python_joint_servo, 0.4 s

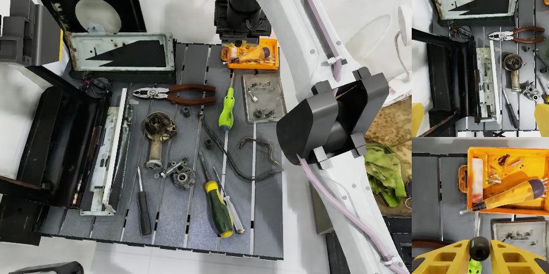R joints 26 160 177 -91 5 24, 501 0 106, 28 5 -96, 4 -100 -4, 15. L joints 12 77 98 -85 7 11, 273 270 310, 46 -2 -89, -1 -100 2, 94. Camera 48 3 555, 45 9 -89, 10 -99 -5
right.servo_j([0.457, 2.801, 3.087, -1.586, 0.083, 0.411])
right.gripper.move(0.015)
left.servo_j([0.215, 1.342, 1.716, -1.479, 0.119, 0.194])
left.gripper.move(0.094)

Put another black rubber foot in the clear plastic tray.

right.servo_j([0.454, 2.695, 2.753, -1.515, 0.083, 0.411])
right.gripper.move(0.000)
